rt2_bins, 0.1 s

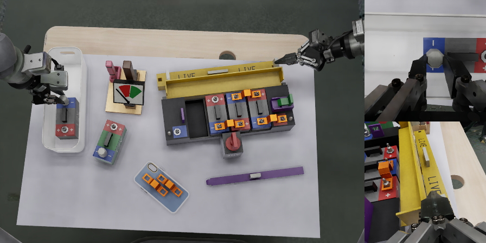R 586 -190 103, -6 85 -52, 100 7 -1, 0. L 467 371 92, 1 -25 -97, -100 -7 1, 20. Camera 108 43 1230, 26 1 -97, 4 -100 0

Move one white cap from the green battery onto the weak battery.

0 128 128 128 128 128 128 255 128 128 126 128 128 128 255
